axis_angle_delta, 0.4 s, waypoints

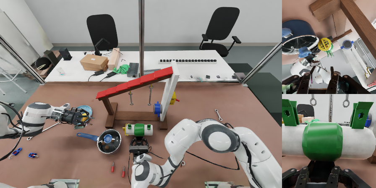R 354 17 50, 96 0 -29, 1 -100 3, 41. L 395 343 233, -8 -94 -32, 87 -22 43, 36. Camera 69 1 930, 63 0 -78, 0 -100 0

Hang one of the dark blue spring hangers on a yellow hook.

right position: 0.3 -0.1 -1.0; rotation: 0.58 -0.02 -0.82 2.5; gripper: 0.1
left position: -3.5 6.7 -1.1; rotation: 0.89 0.32 0.32 8.1; gripper: 3.5
